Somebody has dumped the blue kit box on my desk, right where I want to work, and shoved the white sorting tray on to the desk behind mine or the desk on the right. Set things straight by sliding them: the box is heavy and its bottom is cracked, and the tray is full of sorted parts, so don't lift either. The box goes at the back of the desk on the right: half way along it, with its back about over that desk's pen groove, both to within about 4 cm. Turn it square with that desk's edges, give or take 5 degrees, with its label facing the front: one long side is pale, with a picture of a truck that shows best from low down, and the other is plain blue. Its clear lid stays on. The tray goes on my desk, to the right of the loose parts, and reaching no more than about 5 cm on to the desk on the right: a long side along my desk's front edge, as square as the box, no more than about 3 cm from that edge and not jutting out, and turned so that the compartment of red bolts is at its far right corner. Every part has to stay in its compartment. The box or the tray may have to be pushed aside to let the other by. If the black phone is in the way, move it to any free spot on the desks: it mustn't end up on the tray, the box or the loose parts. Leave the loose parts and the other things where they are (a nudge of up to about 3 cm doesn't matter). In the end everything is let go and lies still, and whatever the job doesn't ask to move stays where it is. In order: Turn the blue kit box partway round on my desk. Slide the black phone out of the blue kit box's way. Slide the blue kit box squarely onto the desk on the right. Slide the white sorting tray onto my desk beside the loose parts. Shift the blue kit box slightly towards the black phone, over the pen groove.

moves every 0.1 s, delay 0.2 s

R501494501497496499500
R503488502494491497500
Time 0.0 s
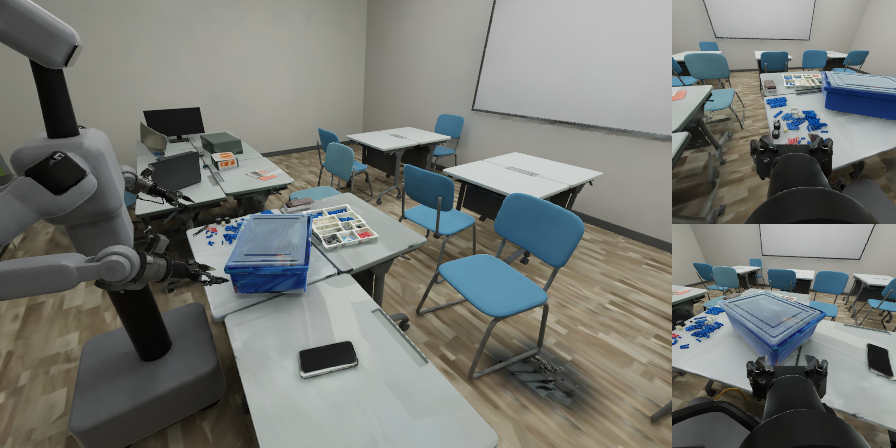C529 R403652445555559560574499433088e283596360 L322653580579558520528495404088e196605503

R508479504489483494500
R512474505486478493500e555472465
R521473505483475491500e571467465
R525477505482473491500
R532481505483473490500
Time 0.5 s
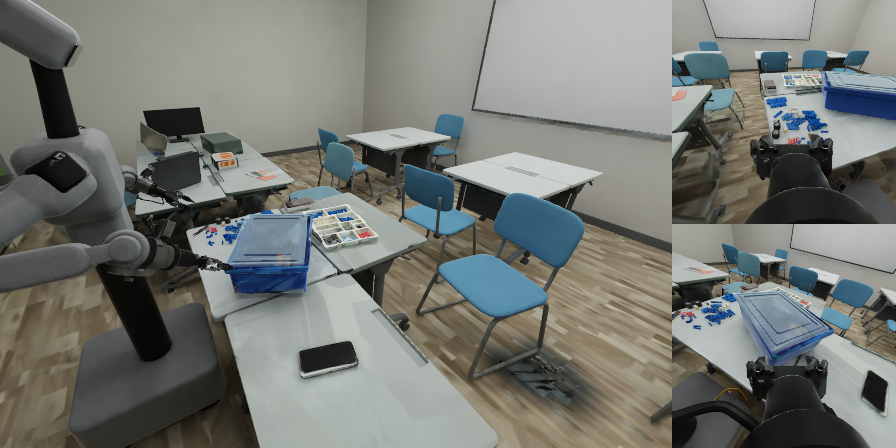C529 R407643447543565562588483457088e300589350 L322653580579558520528495404088e196605503

R537484505483474490500
R541488505483475491500
R544490507484475491500
R548495507484476491500
R549497508483476491500
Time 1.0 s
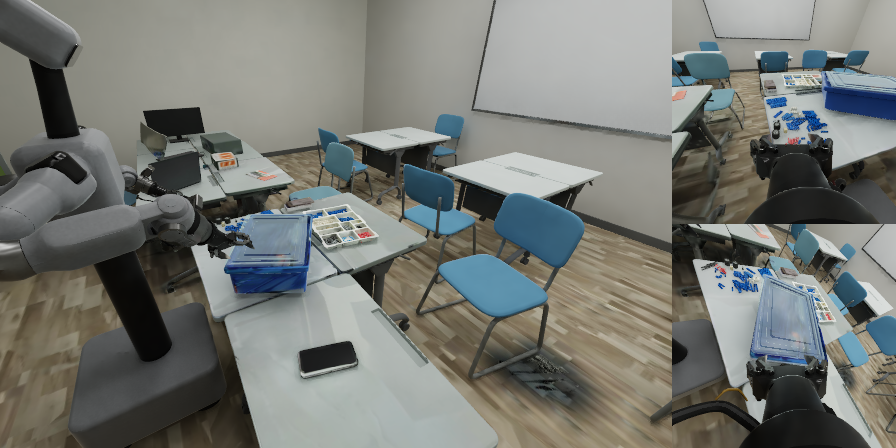C529 R423635451525578557592462512088e341574345 L322653580579558520528495404088e196605503

R550500510483476492500
R551502511484476492500
R551506511484476492500
R550509512484476492500
R550512514484476492500
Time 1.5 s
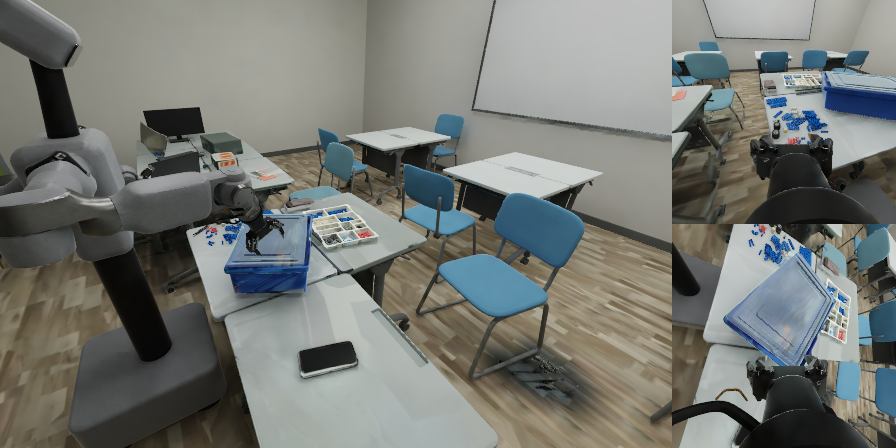C529 R447634457515590541567460562088e376559359 L322653580579558520528495404088e196605503

R550514515484477492500
R549516518484477492500
R548516520484477492500
R544518521484478492500
R540518521485479492500
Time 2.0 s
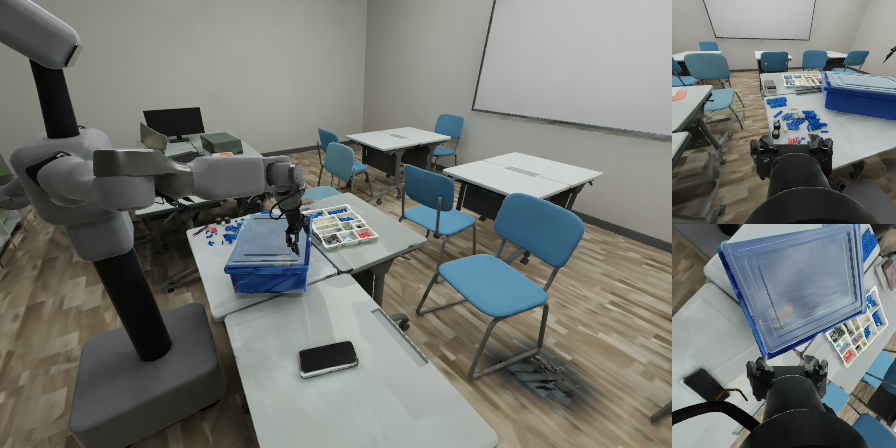C529 R471640467515597521525476594088e399549387 L322653580579558520528495404088e196605503

R529515516489484494500
R521511511493489496500
R511506503496495499500
R503502501
R501500498
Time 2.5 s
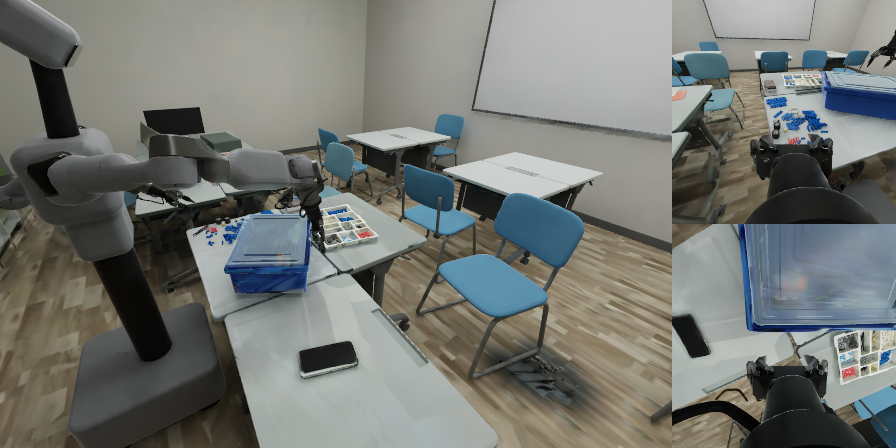C529 R486647476522597507493494600088e408549410 L322653580579558520528495404088e196605503

hold
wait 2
R499506500
R499512500
R496522501
R494528501501501499500
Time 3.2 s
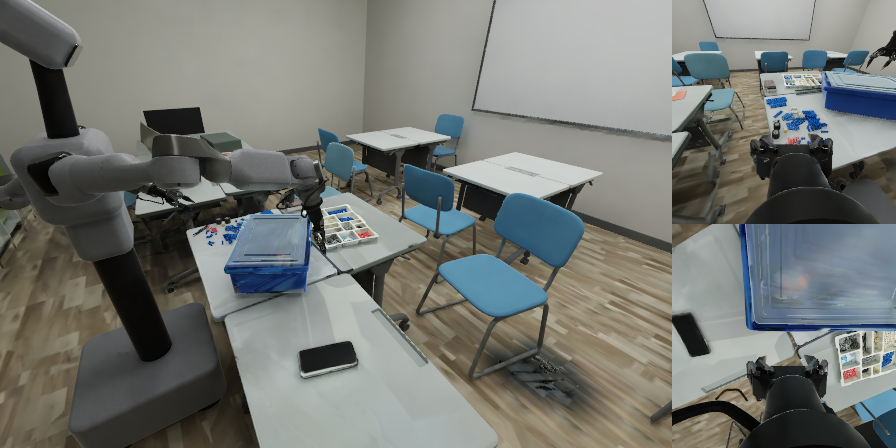C529 R487648476521598506493495600088e409550411 L322653580579558520528495404088e196605503

R487527501
R482523500e499501497
R481514501e499496496
R482507500
R484501500500501500500
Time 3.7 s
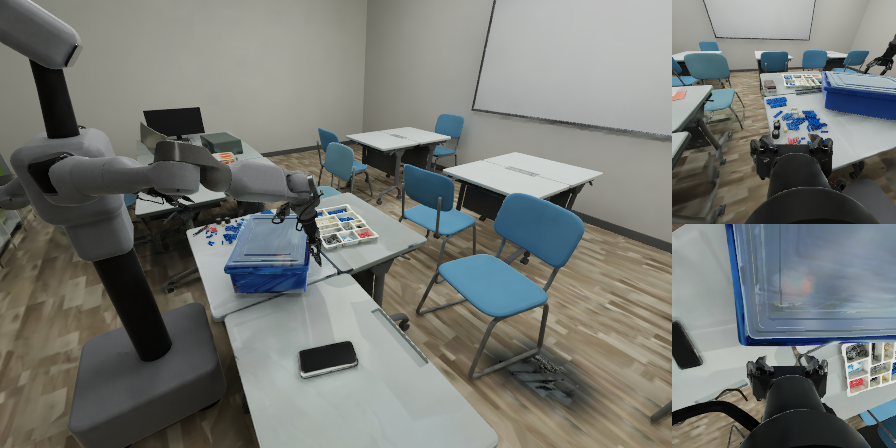C529 R482660476522597507494495600088e409552410 L322653580579558520528495404088e196605503

R485500499500502501500
R484499497500503501500
R480501495500505501500
R474502493500506501500
R470503492500507501500
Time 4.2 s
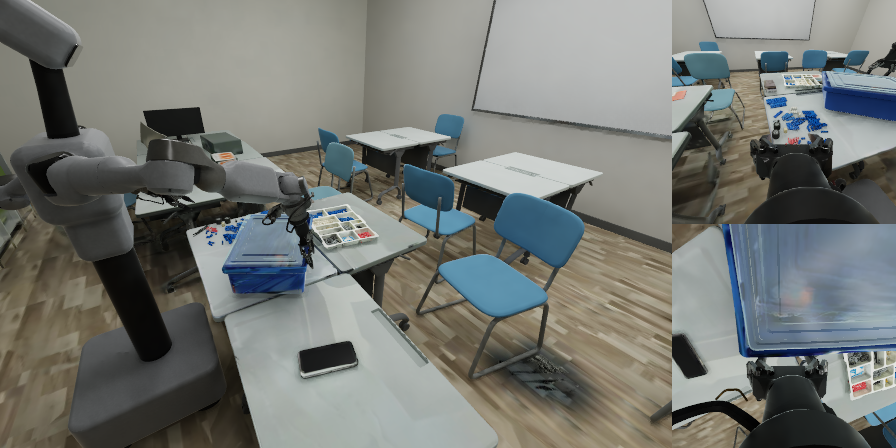C529 R476660474522597505497495600088e408551406 L322653580579558520528495404088e196605503

R463504491500508502500
R459504491501509503500
R454504491501510504500
R452503491500511505500
R449504494501511505500
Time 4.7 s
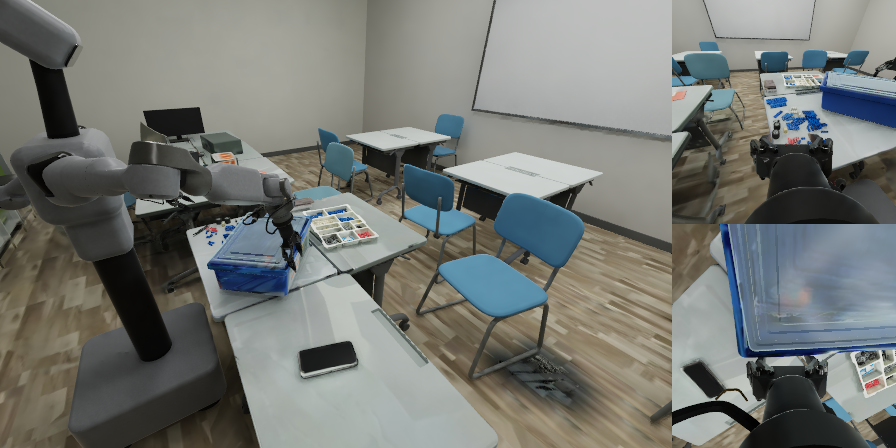C529 R461660468523597502516494599088e404550396 L322653580579558520528495404088e196605503

R450502496501512505500
R450502499502512506500
R451501502502511506500
R450501503502512506500
R451500504503512506500
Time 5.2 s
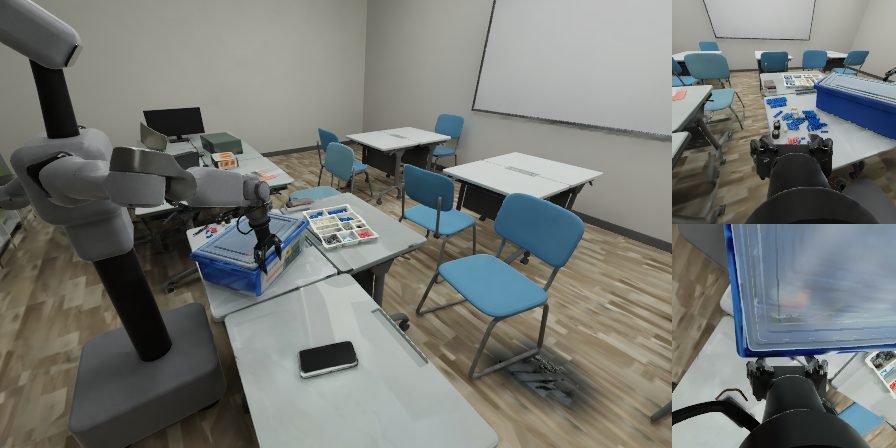C529 R439661464515599499539495592088e401550388 L322653580579558520528495404088e196605503

R454500506504510507500
R457501507503510507500
R467501507503508505500
R476500506502505503500
R492500499e498497497
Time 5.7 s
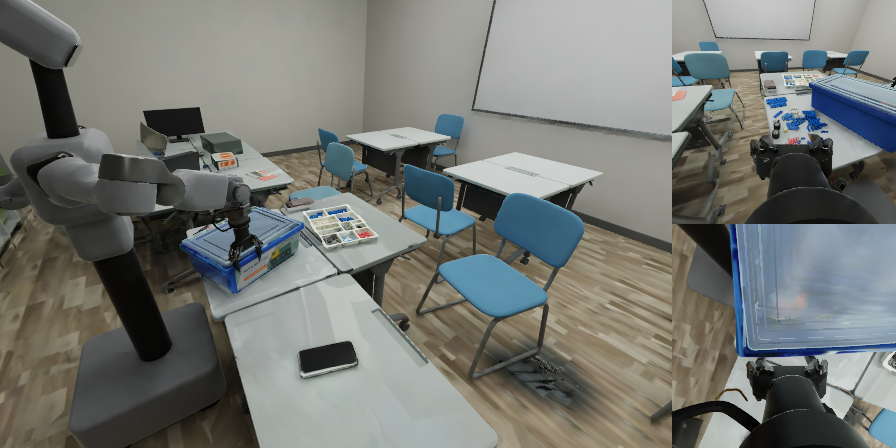C529 R418661466504600501558496581088e398552384 L322653580579558520528495404088e196605503

R503500495
R506500496
R504499499
hold
hold
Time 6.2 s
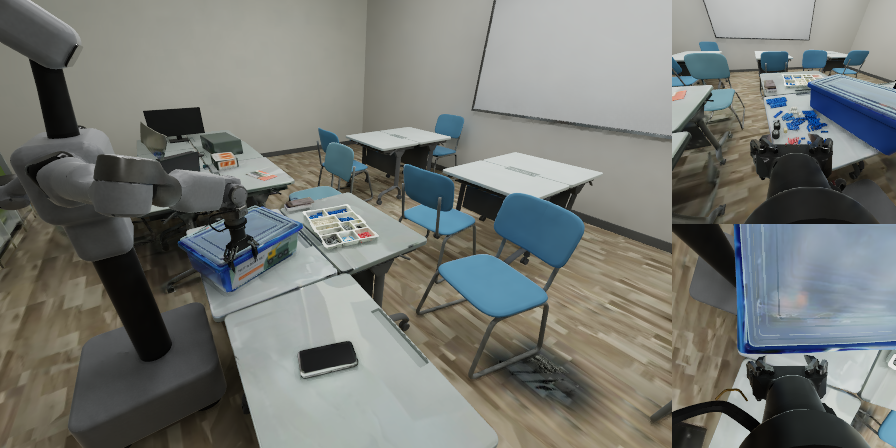C529 R415662465502600502561497579088e397551382 L322653580579558520528495404088e196605503

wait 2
R505492497
R509485494
R521482486502505500500
R531482480504509500500
R538492475507521499493
R539501475509530499493
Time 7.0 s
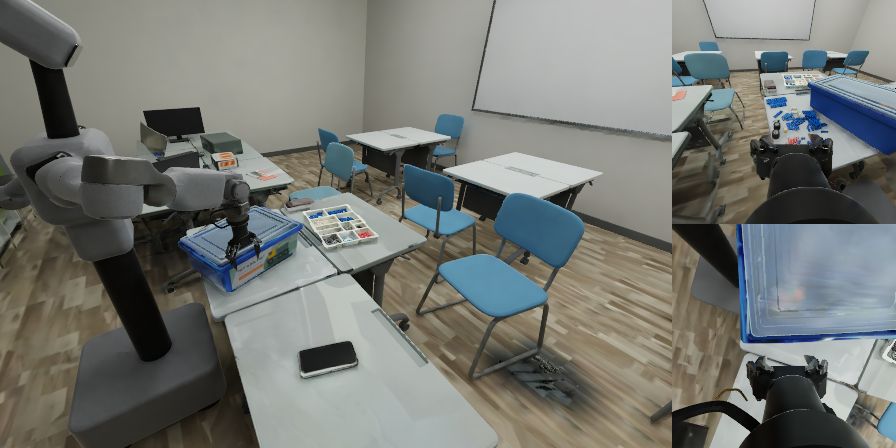C529 R420656461502600504564496577088e394551378 L322653580579558520528495404088e196605503

R540508470510532499490
R543509468509531499493
R545510464509531499491
R546510464509531499494
R547512461508530499491
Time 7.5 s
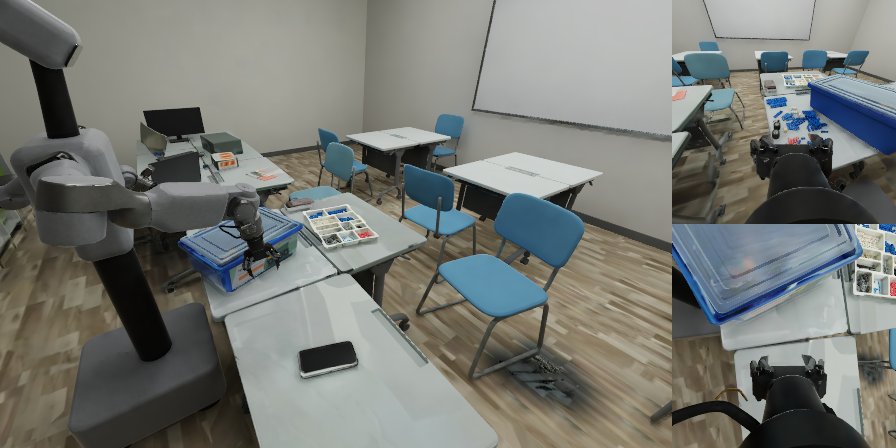C529 R440657448509598518593485534077e384557365 L322653580579558520528495404088e196605503

R547511462507529499494
R547511461507529499492
R548512461507528499494
R548512461507528499492
R548512462506528499494
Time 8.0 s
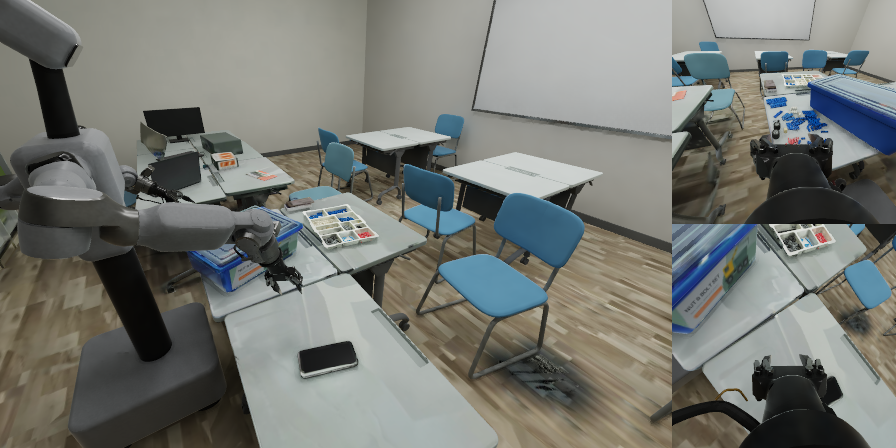C529 R460662433520595525598483486067e380559361 L322653580579558520528495404088e196605503

R547512464506527499492
R547512465506527499494
R548512466506527499493e520500520
R549512468506527499495e523501524
R551511468505526499500
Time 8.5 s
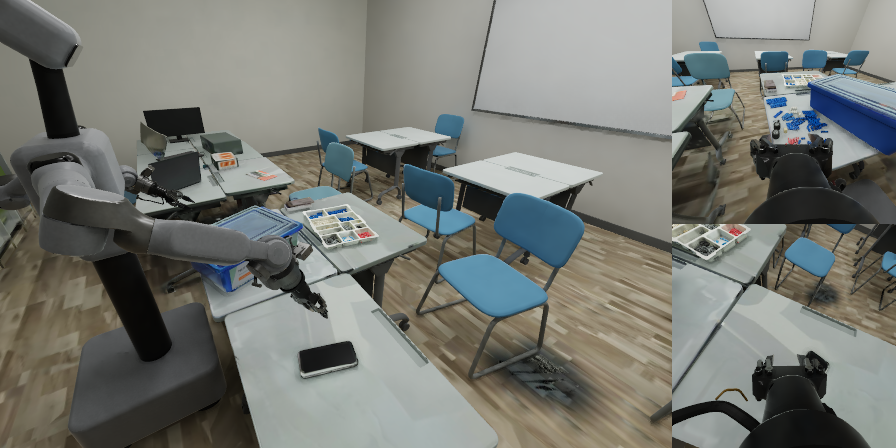C529 R486668416535590525575489435055e385561367 L322653580579558520528495404088e196605503

R550511469505527499500
R548510473505526499500
R544511476504524499500
R534508481503518499500e520512534
R523505485502513500500e515507529
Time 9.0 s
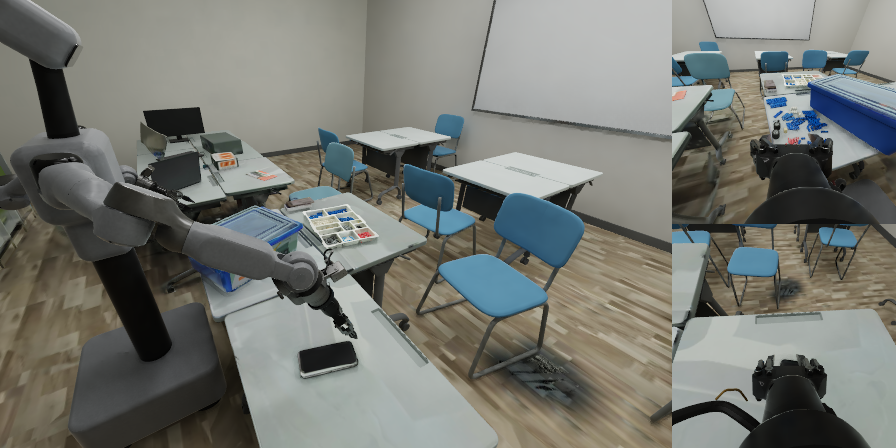C529 R511674405545588517537498407051e397566381 L322653580579558520528495404088e196605503

R513500487499506499500
R504500493
R500501496
R499501498
hold
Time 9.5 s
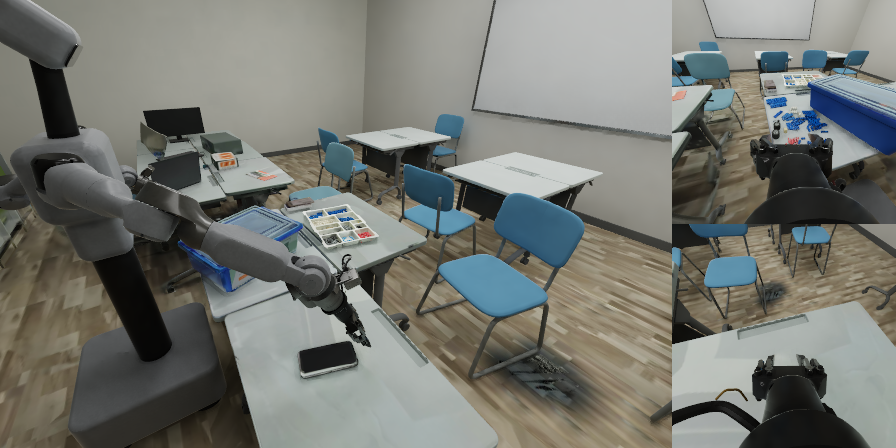C529 R519675401548587512523500403051e402569390 L322653580579558520528495404088e196605504

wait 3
R499506500 L509500499501503500500
R498511500 L518500499501506501500
R495519500 L537502497502512501500e502509560
R493523500 L551503494503517501500e508509582
R489520498e502500504 L558507488504522502500
R487513497e501493500 L559510486505523502500
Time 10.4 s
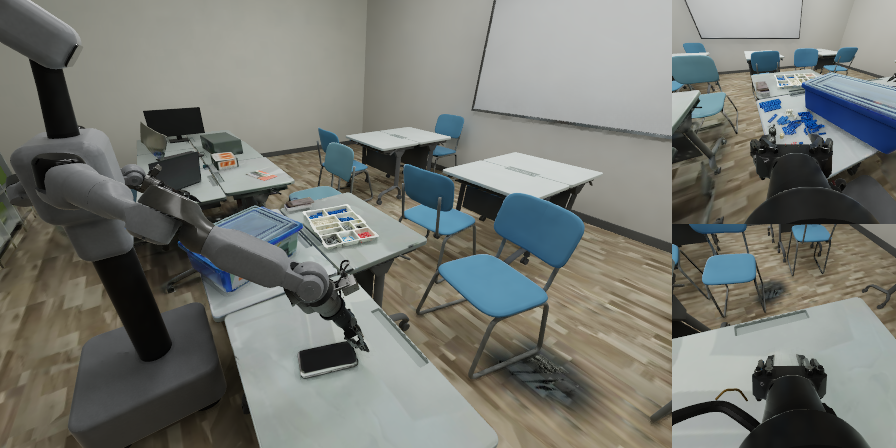C529 R517681401548587511523500403051e402571390 L333654579580558512516498401088e197607519

R485506497 L557514484505524501500
R483503499500498501500 L554516481505524501500e543494584
R481500501501497501500 L549519480506523502500e547491575
R479501501501497501500 L545520479506524502500
R475501499500496501500e491484483 L540520479505523501500
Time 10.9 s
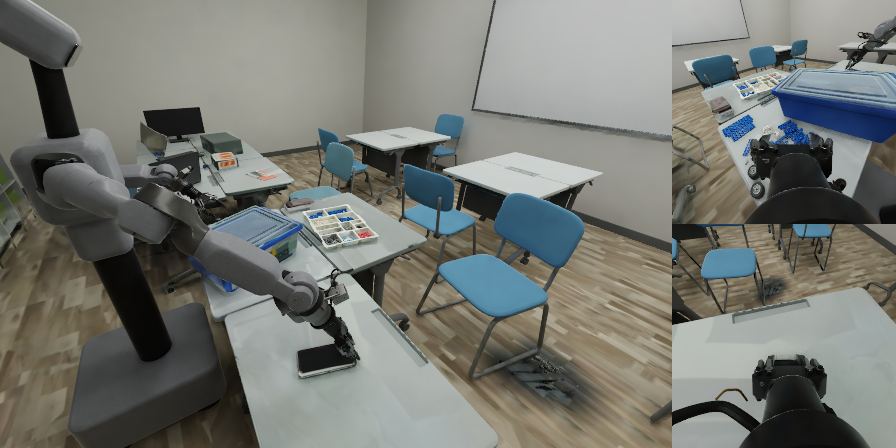C529 R512686399548587511524500403051e401569388 L359659571579560486479505402088e211610559

R472501499500496500500e489483482 L536518482506522500500
R470501498500496500500 L526513486504516500500
R468502498501496501500 L519508491503511500500
R469502499501496501500 L509504496501505500500
R471501498501496501500 L504501499
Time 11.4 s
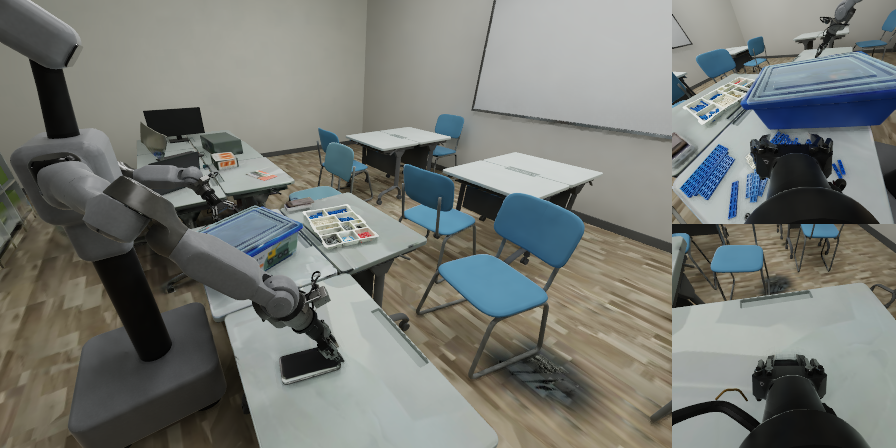C529 R498686396548587514530499405051e394561377 L377668559567564463443513419088e235614578

R471501498501495501500
R471500496501495500500
R473500496501496500500
R474500497501497501500
R481500499500497501500
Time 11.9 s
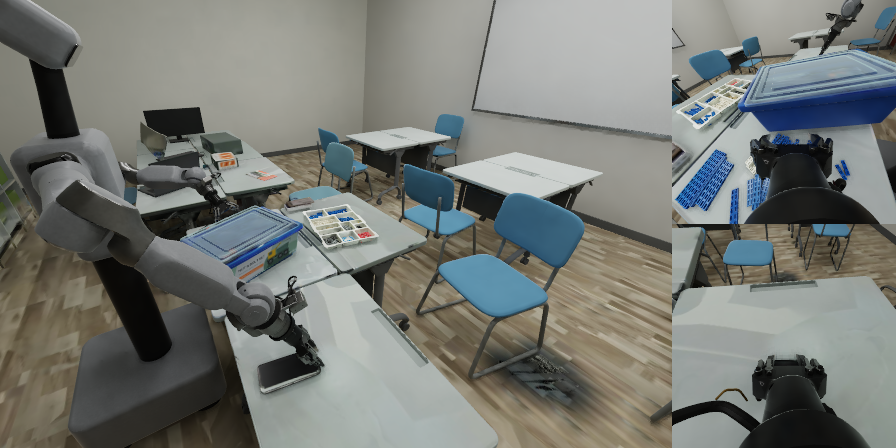C529 R484686393546587518538500407051e385559366 L379669559566564461440514421088e238615579

R486501500
R498500504
R508500505
R508499504
R503499500
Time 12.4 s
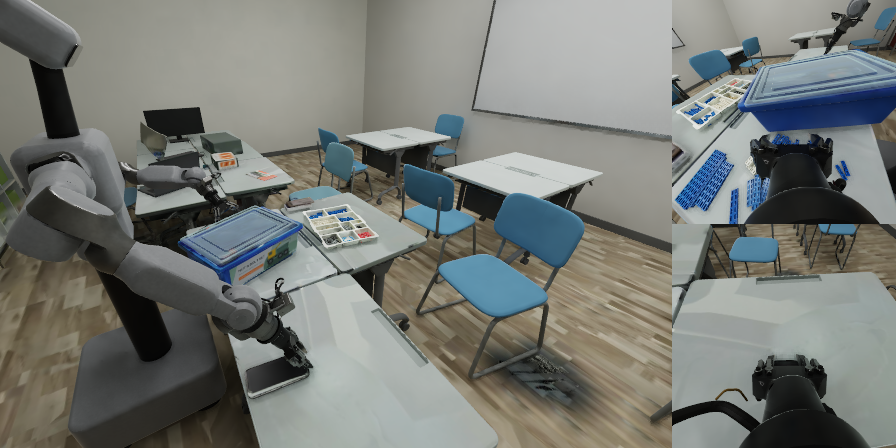C529 R478686392545587520541500409051e379560361 L379669559566564461440514421088e238615579

hold
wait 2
L504503497
L508505495
R501492500 L515510490
R502484501 L520513488501501500500
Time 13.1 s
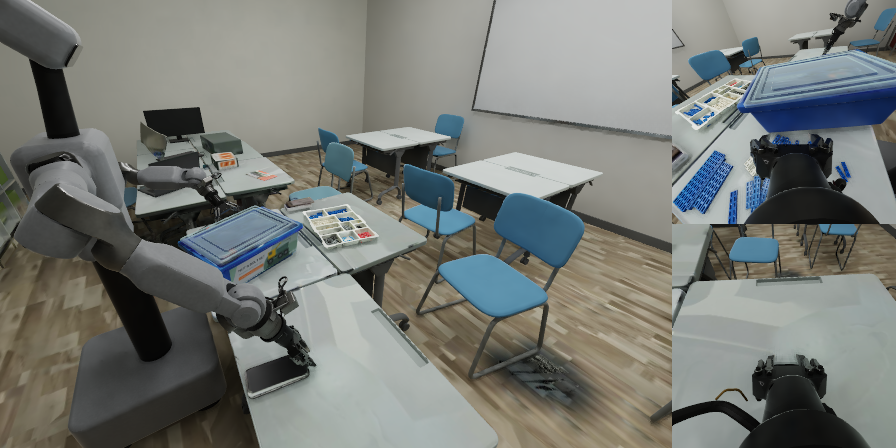C529 R479686393545587520541500409051e380560361 L380669558566564461440513421088e240616579

R495469507501499499500 L521511486
R486459511 L519508488
R482463515501490498500 L516504491500501499500
R483470520501480497500 L514502493
R478473517500478497505 L516501494500504499500
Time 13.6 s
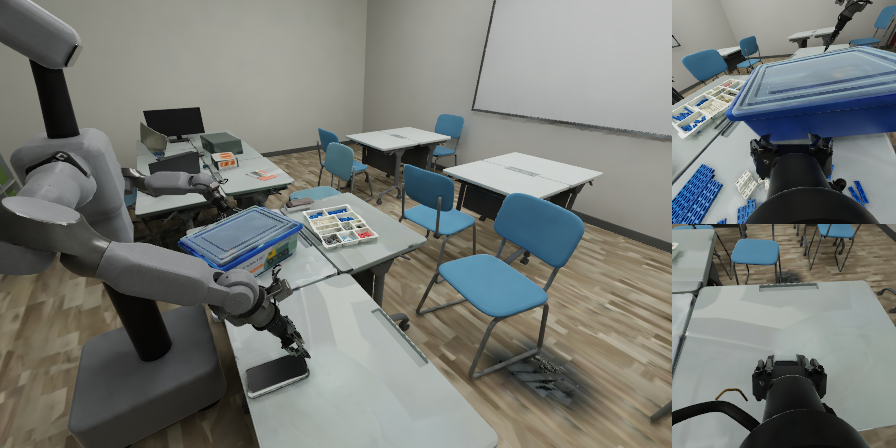C529 R475674393544588520544499410051e368563354 L389674552566564460439514422088e248622577

R474472516499479497505 L519499491500506498500
R470469521499477496508 L524499490500507498500
R467468523498475496505 L528499488499508498500
R463468527498474496507 L531498485499510497500
R462468530498472496505 L533498484500510497500
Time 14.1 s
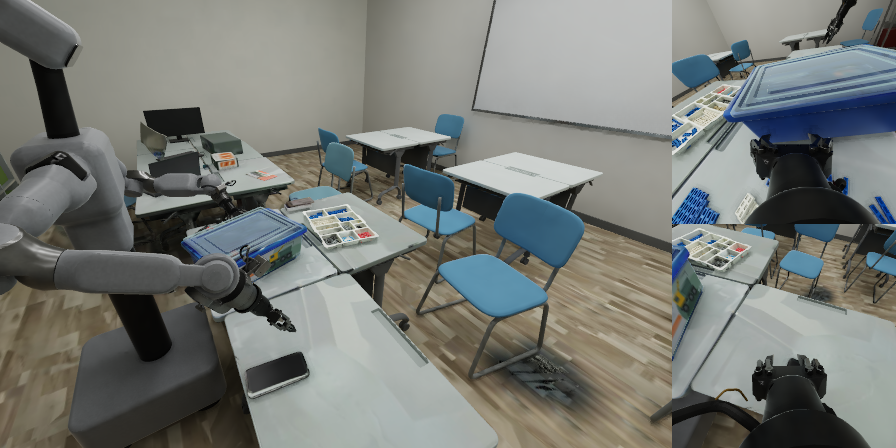C529 R461660401537586535576493435057e353569347 L398675548563562454433515428088e259625577

R460472533497471496508e486493496 L533499482501510497500
R460474535497471496506 L534499480501511496500
R457478538497471496507 L533500478501511495500
R458480538497470495505 L532500477502511495500
R456484540497470496507 L530501475502511496500
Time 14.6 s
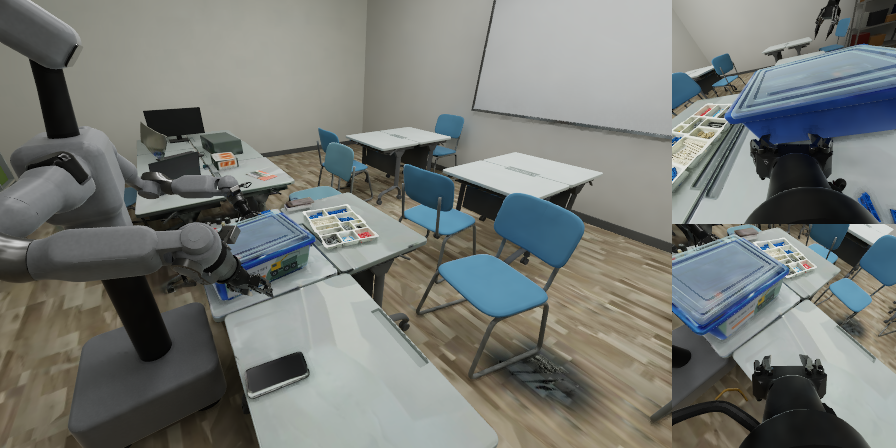C529 R441646415522586545597485481067e345568344 L413674539557559443421520442088e279627576

R456486540496470496505 L530500474502511495500
R455490541496470495508 L529500473503510494500
R455492542496470495506 L527501472503510494500
R452496541496470496508 L526500470503510494500
R452498541496470495505 L525501469504510494500
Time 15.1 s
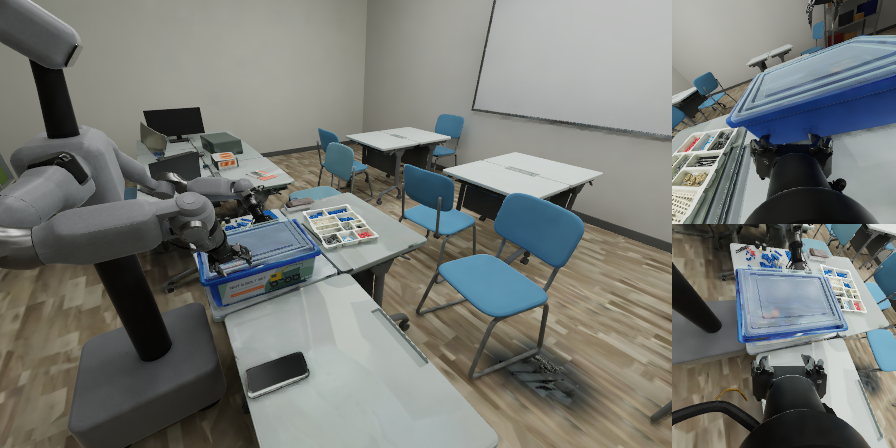C529 R420639434504589546592478534077e347567345 L428674527551556435414531459089e299626571

R451502539496471495507 L524500468504510493500
R449504539496471496505 L523500467504510492500
R448508537496471496500 L521500466504509492500
R447510536496471496500 L520500465504509492500
R446513534496472496500 L519500464504509492500
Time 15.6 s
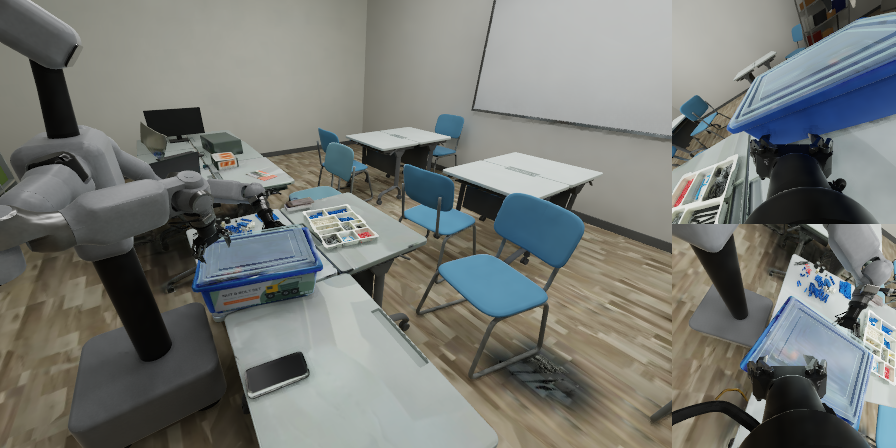C529 R397639453490592537561476576086e359564349 L440674512547555431413544477089e314623564

R445515532497472496500 L518500464505509492500e525488487
R447516528497475497500 L515500465505507492500e521489490
R449517525496477497500 L512501467505507493500
R461513518497482498500 L508501473503505495500
R471509512498487499500 L506500479502504496500
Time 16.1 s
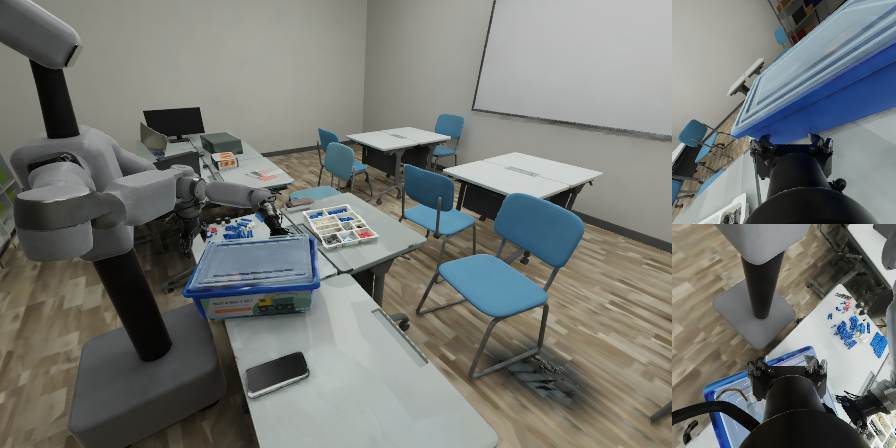C529 R372647469483595524518479596086e380560362 L449674496545554429419558493089e325618557

R487505506500494499500 L501500495501502498500
R494502502 L497500506e499493511
R498500500 L497499507e499494511
R498500500 L499501505
R498500500 L500500500
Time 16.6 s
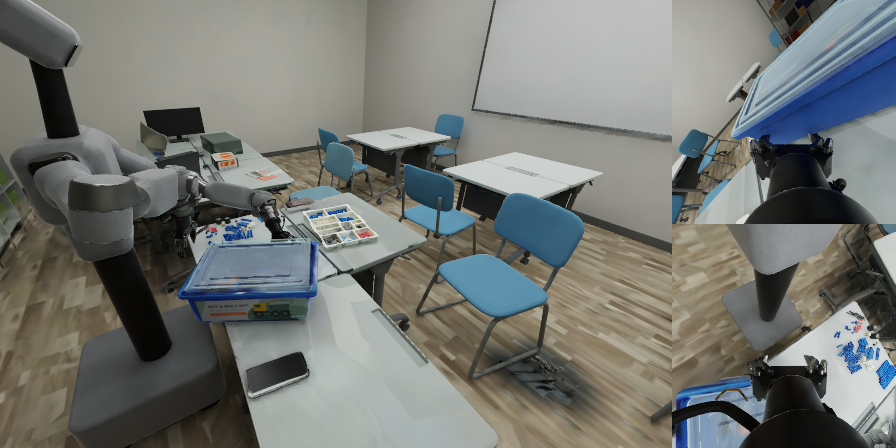C529 R363650474482596520503481598086e391559373 L450674492544554428421561498089e328617556

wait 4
R500506500 L497496508
R501512500 L494492516
R504522500 L490484536498498500500
R507529500 L488478549497496501500
R512527499 L488478558492486505490
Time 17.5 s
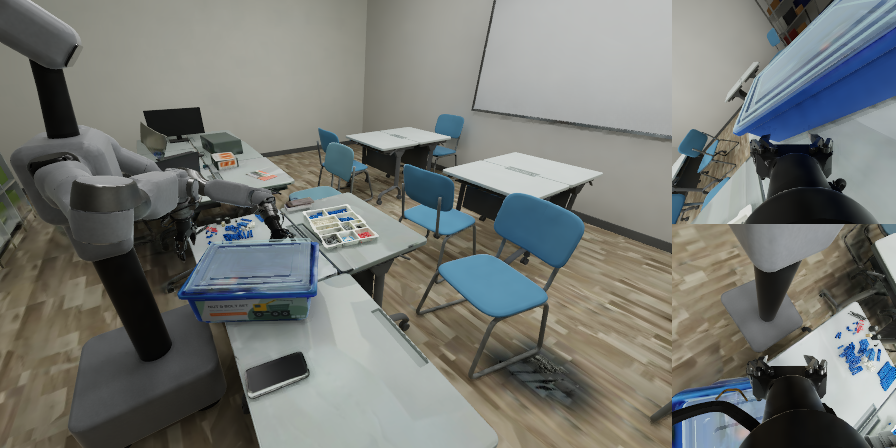C529 R363653474482596520502480598086e391560373 L448672496544554428421561498089e325616560

R517521499 L489479556487477508490
R520512500 L486482556487476509486e453509527
R519506500 L487481557488477508491e457506523
R518502502 L494480561489477507488
R517501505500502500500 L498484563489477507491
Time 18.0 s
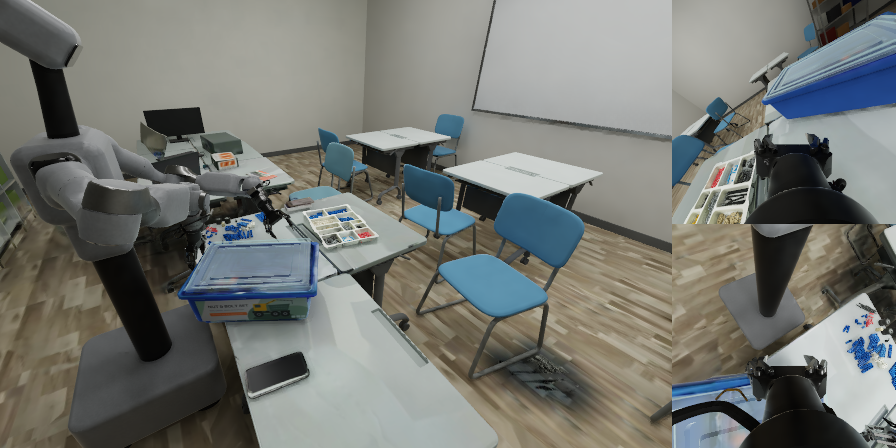C529 R370663474481596520502480598086e393562375 L443662525559549436420548463075e308618574

R522500508500505499500 L502487565489477507487
R527500511500506498500 L504488566490476507491
R533500513500508497500 L508491565491475508487
R537500515500509498500 L510493563491475508491
R543500516500511498500 L514496561491474507486e506505493
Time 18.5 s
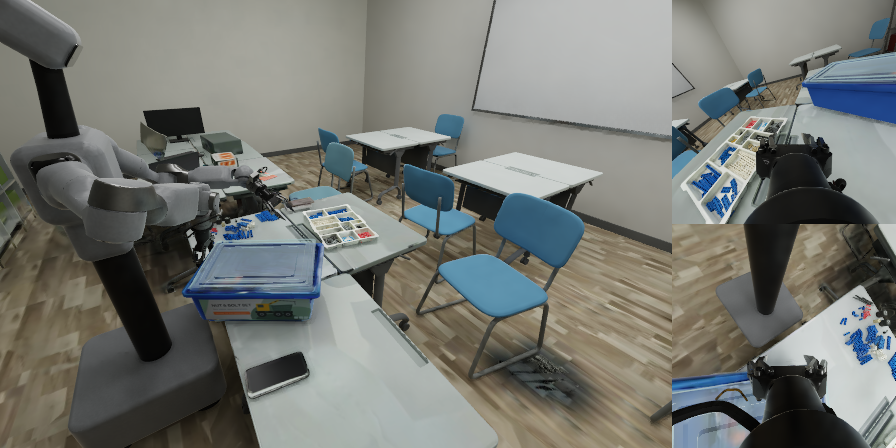C529 R376664477481596520506481598086e395562377 L444655558576548456440528425057e297618579

R548500516500512497500 L518498561491473508490e514505489
R552500515500512497500 L521504552491471509485
R553500514500512498500 L524506549492470509490
R556499512500513497500 L523507532494475507490
R557499509499513497500 L520508522495479506495
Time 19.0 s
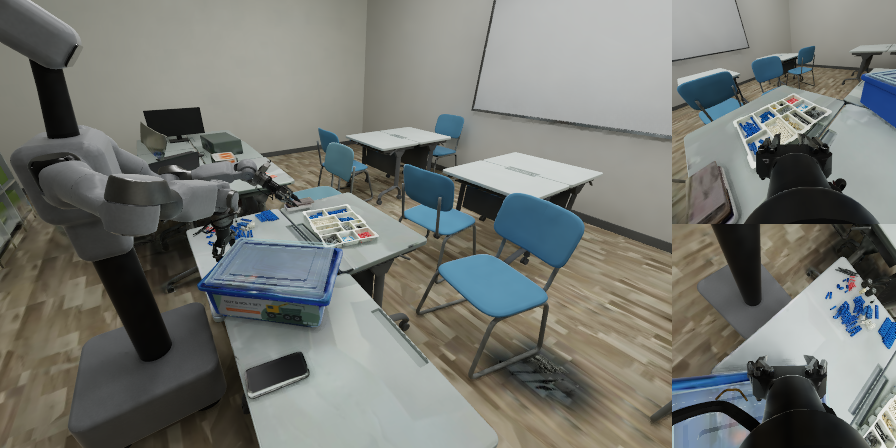C529 R394664484485596523522480596087e399561383 L453656588582557489481508402037e303619576

R556499507499513497500 L517512513495482506500
R556500504499513497500 L513514514499484508500e523466514
R556500501500513498500 L514518508499484508500
R556500499500512498500e506495511 L516520501498483508500
R556500497499512497500e506495512 L514518494498486506500
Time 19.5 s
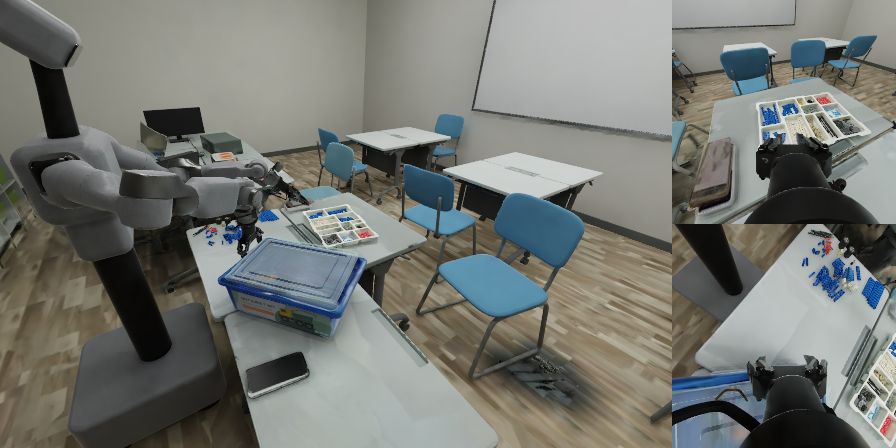C529 R418664489493597525540480590087e402561389 L462660598574566513518500402030e316611575

R555499495498512497500 L511514496499488505500
R555499492499512497500 L505509499499493503500e515490492
R555500490499512497500 L502503499e505488505
R554501487498512498500 L498500507
R552500486498512498500 L497502506
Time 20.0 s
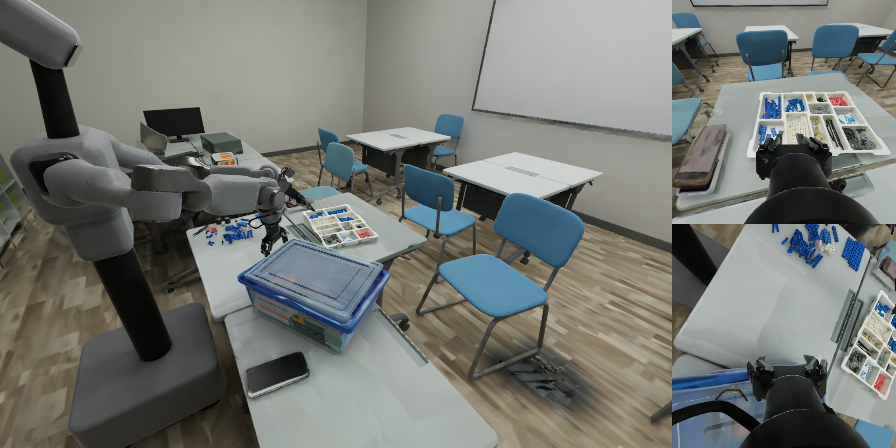C529 R442664488500597525555479581087e404560394 L468667595565572524536499407030e329606567

R552499483499511498500 L498502503
R551500481498511498500 L499501503e500490508
R551500478498511497500 L499501502e500487510
R550500477498511498500 L499499505
R549501474498511498500
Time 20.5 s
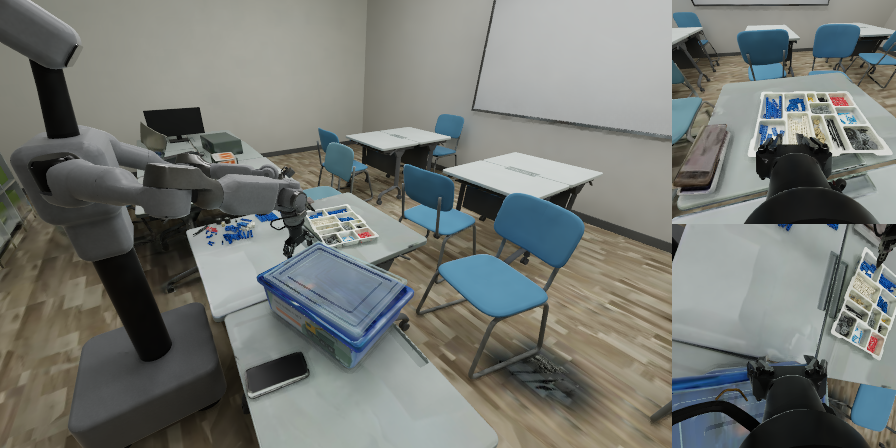C529 R465664483507597522567479571087e407561400 L468667596565572525536499407030e329603569

R548500473497512498500 L500501498
R546500470497511498500 L499502498e500487508
R546500469498511498500 Le501485509
R545500466497511497500 L499498504
R543500465497511497500e504502522
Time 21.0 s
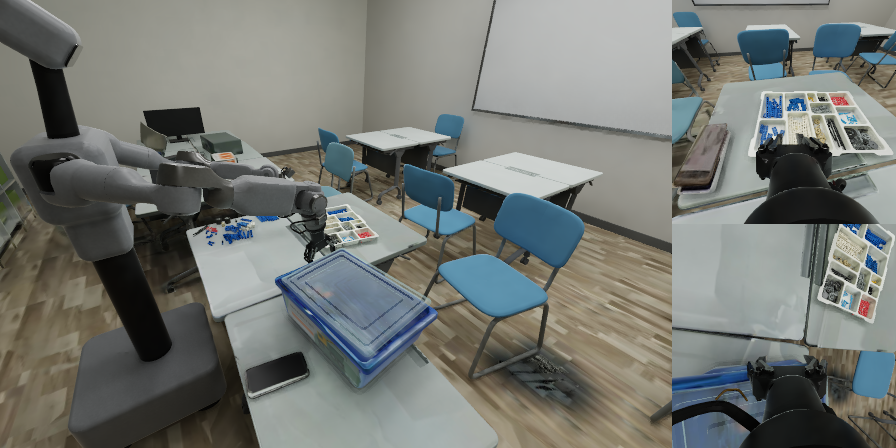C529 R487664473513597518577479560087e409563408 L468667596565572525536499407030e329600571

R538500466497509498500e504503523
R537499464496508498500 Le501488506
R529498470497507498500 Le502486507
R521499477498506499500 L500499503
R507499491499504500500
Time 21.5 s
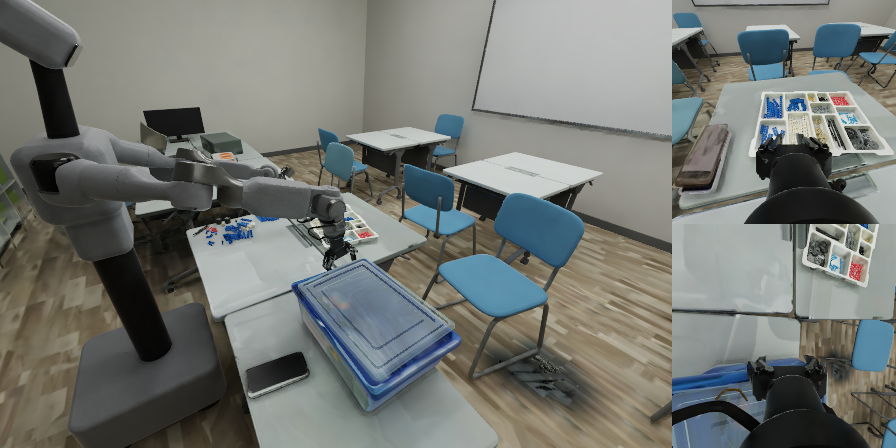C529 R504664461518598513584478550087e411566418 L468667596565572525536499407030e329597573

R500499502
R498499502
R499499502 Le501492504
Le501492503
L499499503
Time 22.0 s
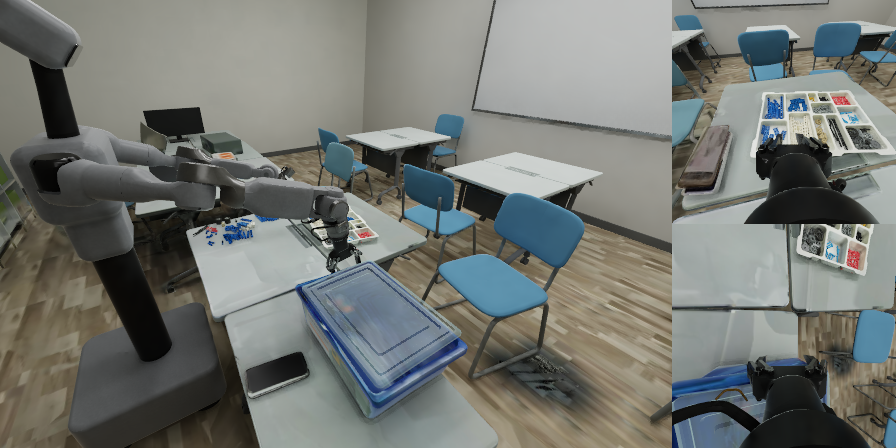C529 R506664459518598511586479547087e411568421 L468667596565572525536500407030e330595573

hold
hold
hold
hold
hold
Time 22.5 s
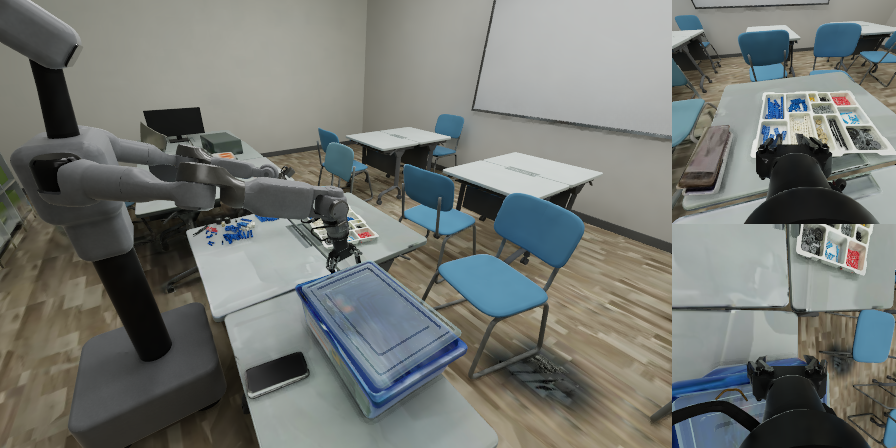C529 R506664459519598511586479546087e411567421 L468667597565572525536500407030e330594574

hold
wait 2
L501505500
L502510500
L503520499
L504528498
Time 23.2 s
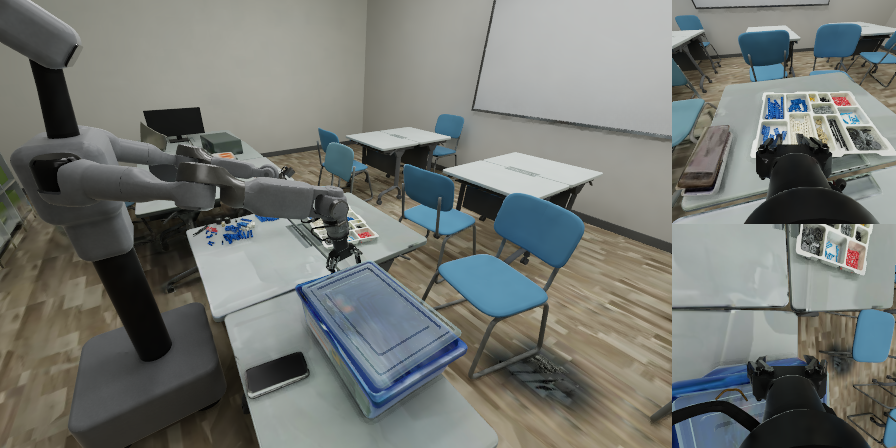C529 R506664459519598511586478546087e411567421 L468667597565571525537500407030e331594573

L502530499
L502526502
L502522502
L501519502
L499515501
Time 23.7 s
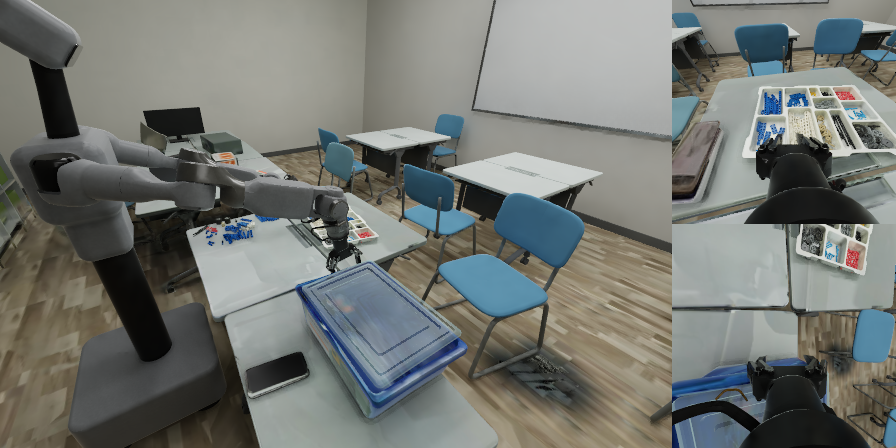C529 R506664459519598511586478546087e411567421 L471678597565571525536500407030e335596566

L499511502
L499507500500500500470
L499504499500500500470
L499503498500500501481
L499503499499500501492
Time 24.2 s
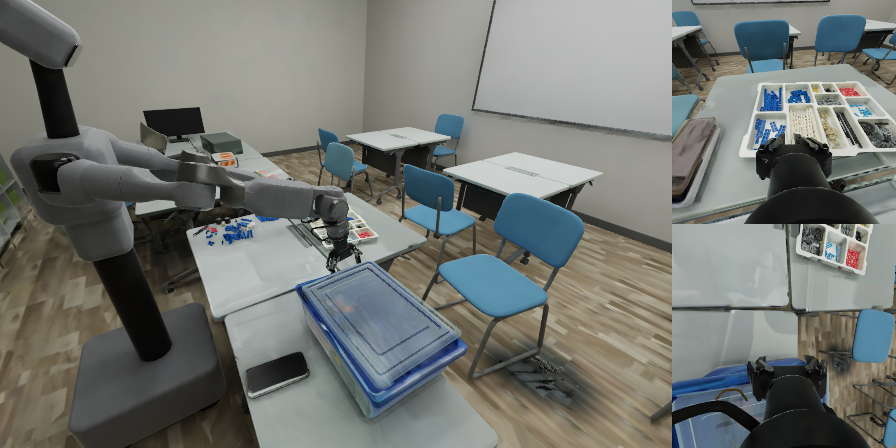C529 R506664459519598511586478546087e411567421 L471682598565571526537500407014e338597562

L499503499499500500492
L498503499500500500492
L498503498
L499503498
L499503499e502497500
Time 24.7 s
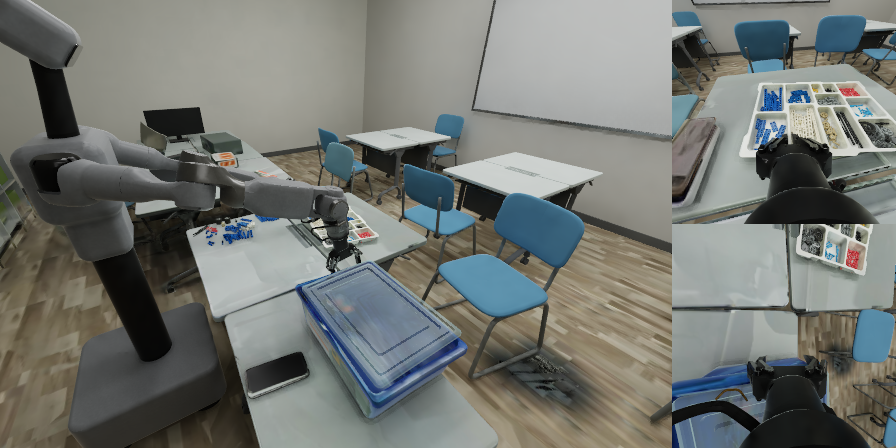C529 R506664459519598511586478546087e411567421 L471682598565571526537500407009e338597562

L499502499
L498502499
L498503499
L499503499
L499502499
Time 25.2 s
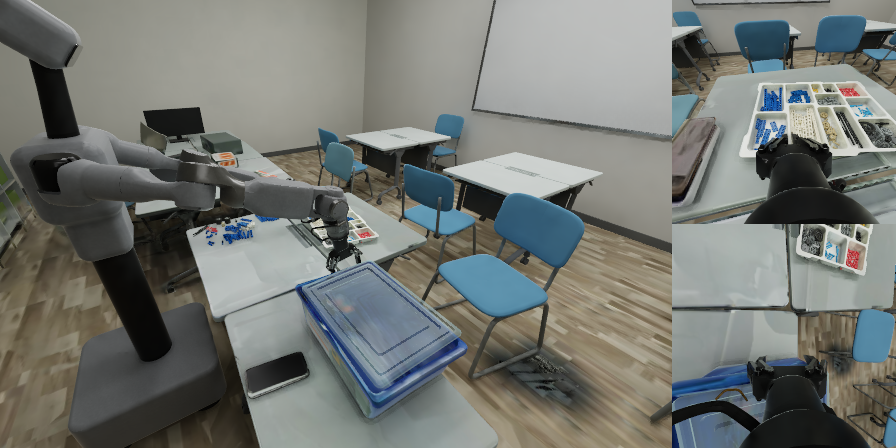C529 R506664459519598511586478546087e411567421 L471682597565571526537500407009e338596562

R498492504 L495499496499500501492
R495485508 L492496492499500502492
R489469505500499499500 L488496483499499503492
R483459499501499499500 L486495476498499503492
R481456490504498495500 L481496466497500504492
